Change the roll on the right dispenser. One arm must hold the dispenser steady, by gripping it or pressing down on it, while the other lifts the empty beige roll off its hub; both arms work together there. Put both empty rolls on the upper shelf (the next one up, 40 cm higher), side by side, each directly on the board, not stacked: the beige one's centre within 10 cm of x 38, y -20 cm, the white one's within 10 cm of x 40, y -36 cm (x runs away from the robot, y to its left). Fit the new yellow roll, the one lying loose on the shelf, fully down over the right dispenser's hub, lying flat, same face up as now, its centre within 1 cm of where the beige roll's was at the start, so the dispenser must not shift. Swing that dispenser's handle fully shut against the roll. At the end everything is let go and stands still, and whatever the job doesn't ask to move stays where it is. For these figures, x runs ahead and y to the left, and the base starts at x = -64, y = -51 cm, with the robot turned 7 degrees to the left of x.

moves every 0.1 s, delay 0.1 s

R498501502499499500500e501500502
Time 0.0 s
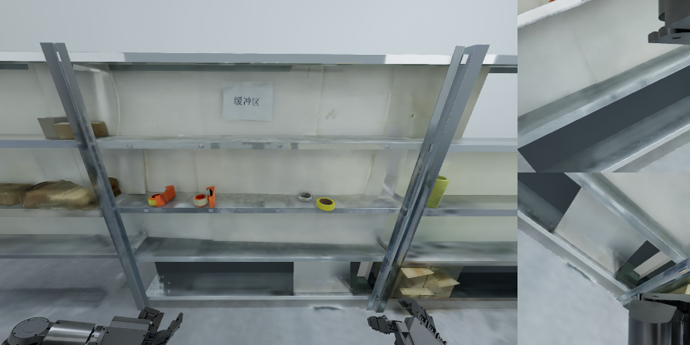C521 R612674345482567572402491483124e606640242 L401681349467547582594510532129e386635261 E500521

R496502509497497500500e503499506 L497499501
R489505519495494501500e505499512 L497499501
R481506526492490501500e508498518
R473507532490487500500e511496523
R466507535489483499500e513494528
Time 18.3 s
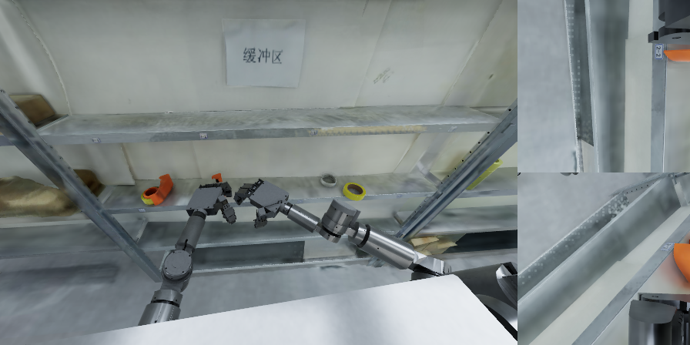C540 R495640357473596507538517409095e608622291 L468639360540592501464515592110e443618233 E492540

B518509502
B518508502
B518508502
B518508502
B519509502
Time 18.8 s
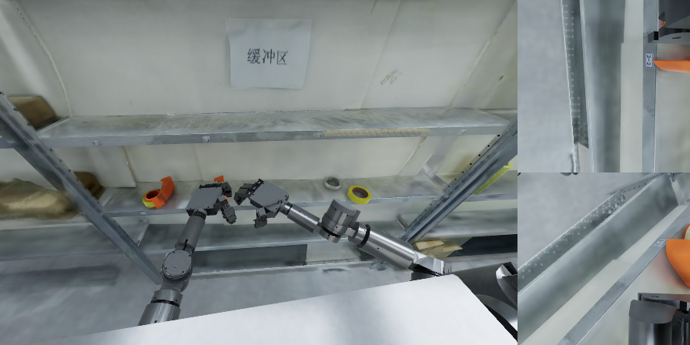C540 R496639358473596506540517410095e610621295 L469639360540592501462515591110e447618233 E492540

B519509502
B519509502
B519509503
B518509503
B518509502
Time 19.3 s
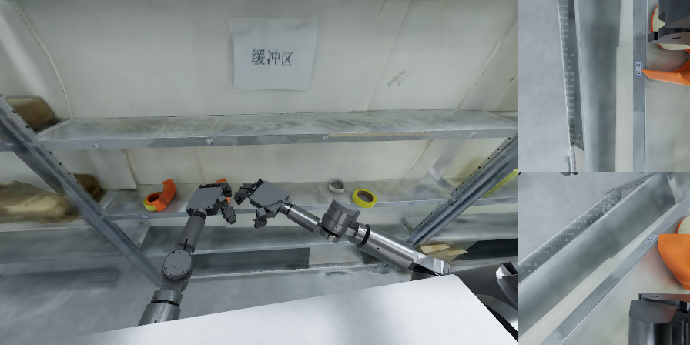C539 R493638360473596507538517409095e606620295 L466638362540592501464515592110e442617236 E492540

B518509502
B519509502
B519509502
B519509502
B519509502
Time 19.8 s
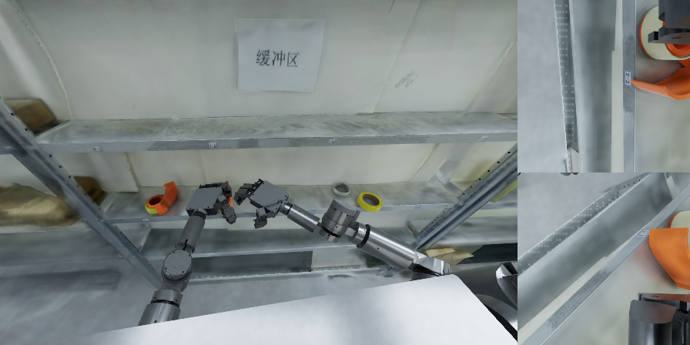C540 R492639359473596507539517409095e605621294 L465638361540592501463515592110e441618234 E492540

B518509503
B518509503
B518509502
B519509502
B519509502
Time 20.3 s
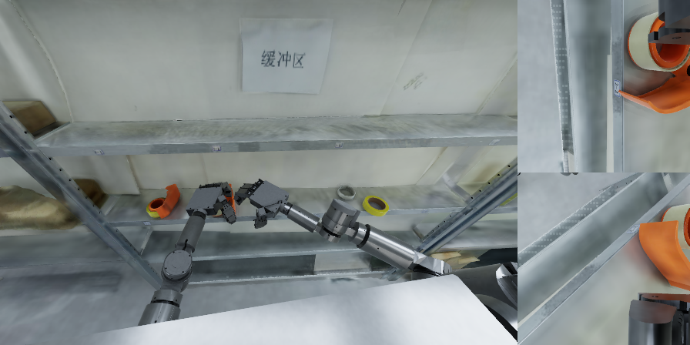C541 R492642353473596506539517409095e606624289 L465642355540592501463515592110e442621228 E492540

B519509502
B519509502
B518509502
B518509503
B518509503
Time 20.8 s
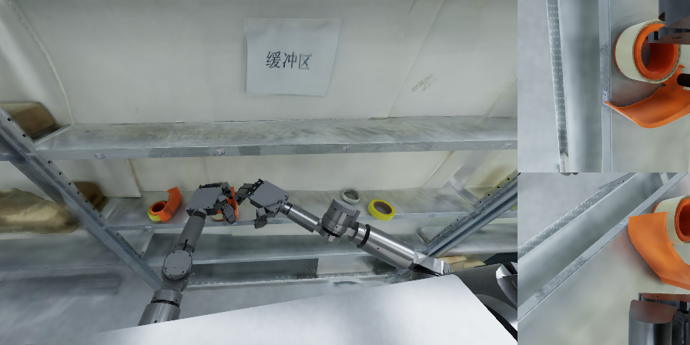C540 R494638358473596507539517409095e608621294 L468638361540592501463515592110e444617234 E492540

B519509503
B519509502
B519509502
B519509502
B518509502
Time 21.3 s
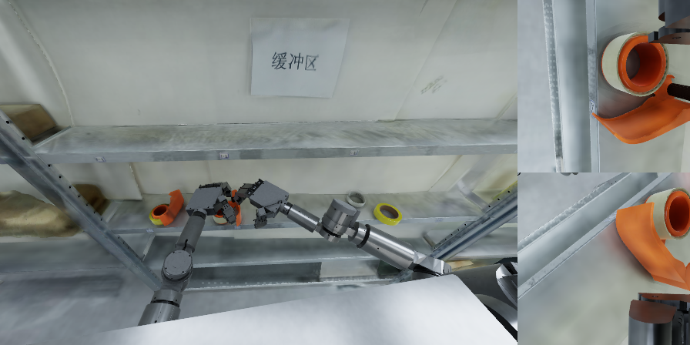C540 R495640357473596507538517409095e609623291 L469640359540592501464515592110e444619232 E492540

B518509502
B518508502
B519508502
B519508502
B519509502
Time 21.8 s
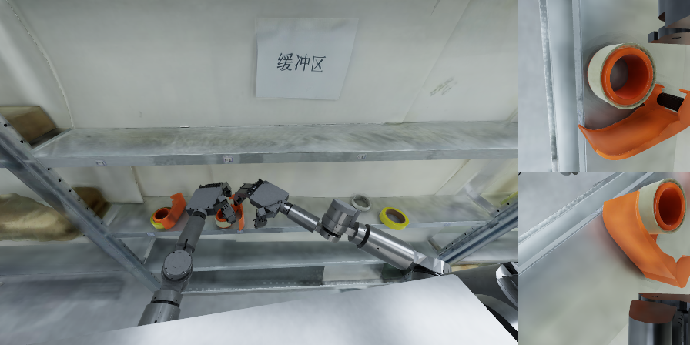C540 R496637358473596506539517409095e609619294 L469637360540592501463515592110e445616233 E492540

B519509502
B518509503
B518509503
B518509502
B514507502
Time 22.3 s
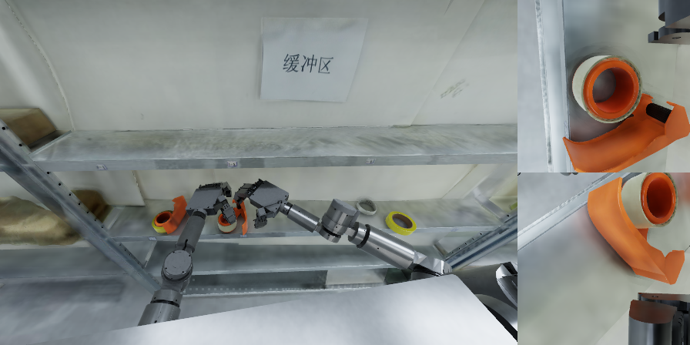C540 R495640358473596507538517409095e609622293 L469640361540592501464515592110e444619233 E492540

B510505501
B505503501
hold
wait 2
R499503505501500498500 L499506500
R499505510502501495500 L498512500
